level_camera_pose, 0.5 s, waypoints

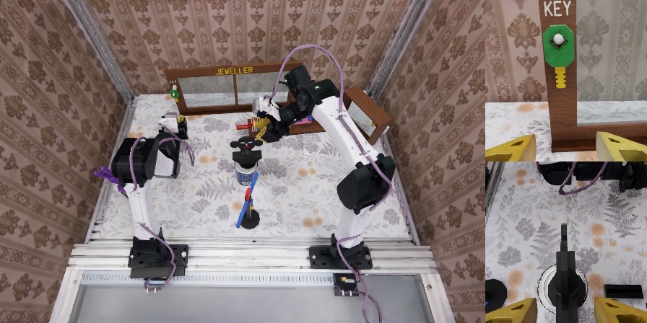R 25 658 491, -77 63 -4, -4 0 100, 33. L -304 825 695, -2 -3 100, 100 1 2, 35. Camera 947, -3 86 50, 100 4 0
R506664373423563496496500600033 L424706424498497600600501502035

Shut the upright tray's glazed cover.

R503668373423564496496500600034 L423706424496495600600500504034
